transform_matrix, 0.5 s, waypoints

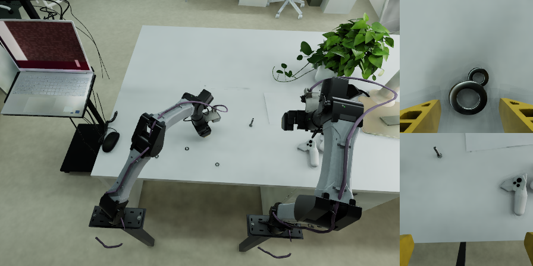R 279 -354 315, 47 -1 -88, -1 -100 1, 94. L 438 -11 25, 12 -22 -97, -88 -47 0, 51. Camera -186 -18 935, 55 2 -83, 5 -100 1
right matrix: 0.883 -0.007 0.469 0.279 -0.001 -1.000 -0.013 -0.354 0.469 0.011 -0.883 0.315; gripper: 0.094
left matrix: 0.451 -0.884 0.123 0.438 -0.855 -0.467 -0.225 -0.011 0.257 -0.004 -0.967 0.025; gripper: 0.051

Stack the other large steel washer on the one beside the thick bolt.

left matrix: 0.453 -0.884 0.116 0.439 -0.856 -0.467 -0.222 -0.012 0.251 0.001 -0.968 0.011
